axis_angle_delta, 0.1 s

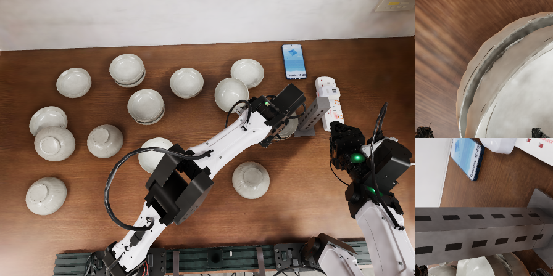R 319 -330 141, 88 3 -48, -45 -26 -85, 51. L 358 -167 73, 24 -25 -94, 64 -69 35, 52. Camera 66 24 793, 36 0 -93, -4 -100 -1

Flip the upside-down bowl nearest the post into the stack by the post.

right position: 0.0 0.0 0.0; rotation: -0.89 0.44 -0.07 0.1; gripper: 5.2
left position: 0.0 0.1 0.9; gripper: 5.2
